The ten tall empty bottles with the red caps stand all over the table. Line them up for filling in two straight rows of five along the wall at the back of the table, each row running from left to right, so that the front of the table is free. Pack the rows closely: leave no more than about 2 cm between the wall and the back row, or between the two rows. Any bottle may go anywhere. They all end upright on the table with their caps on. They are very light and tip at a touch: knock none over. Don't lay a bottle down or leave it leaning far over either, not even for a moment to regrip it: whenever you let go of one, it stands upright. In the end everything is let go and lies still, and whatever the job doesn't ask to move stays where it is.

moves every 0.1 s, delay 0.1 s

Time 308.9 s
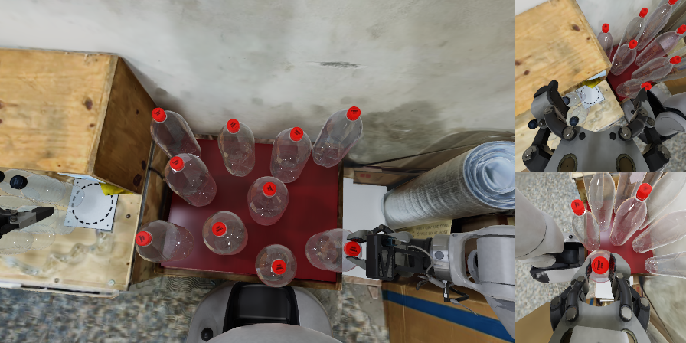C575 R548661254424564511514500599031e638633182 L406632280542564564584500445121e387630172

R504501528500508499490
R504500532500507500490
R506500534500507499490
R507499535501509499490
R506498535501509499490
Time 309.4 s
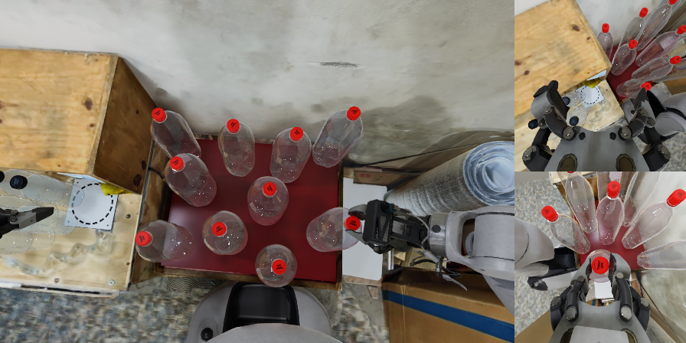C575 R551662269427565521529500596031e639632190 L406632280542564564584500445121e387630172

R504498535501508500490
R503497536501508501490
R503497535501508501490
R504498535501508501490
R504498534501507501490
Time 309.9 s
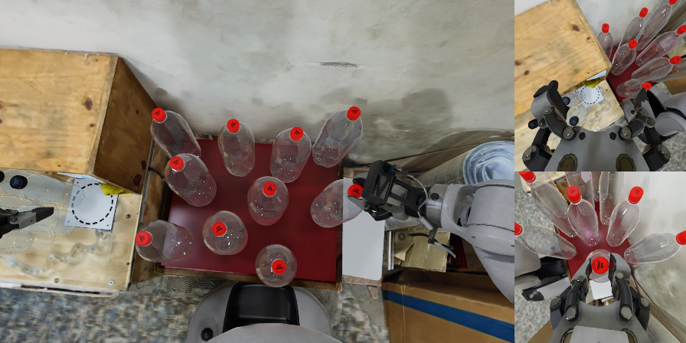C575 R554662286431565532542500591031e635640199 L406632280542564564584500445121e387630172

R504500533500507501490
R503502529500506501490
R501502521501504501490
R501505515500503501490
R501507513500503500490
